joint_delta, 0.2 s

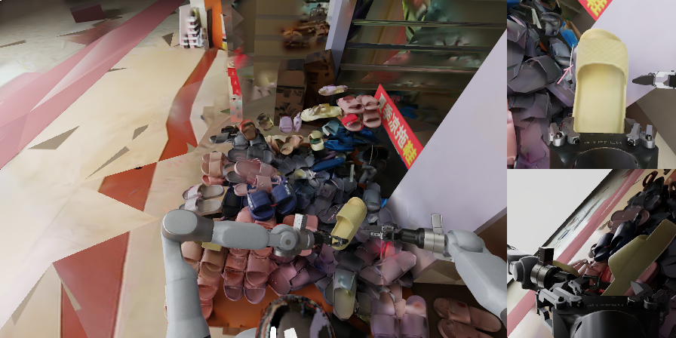R joints -70 -35 8 92 117 -23 -74, 427 -330 455, 35 87 -35, 59 -50 -64, 102. L joints 142 70 -102 -106 -150 -1 -16, 436 -275 361, 29 -85 -44, -58 -52 62, 76. Camera -59 70 1263, 69 2 -72, 5 -100 1

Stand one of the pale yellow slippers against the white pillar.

R509439525481448503512500 L490552478548514555427461
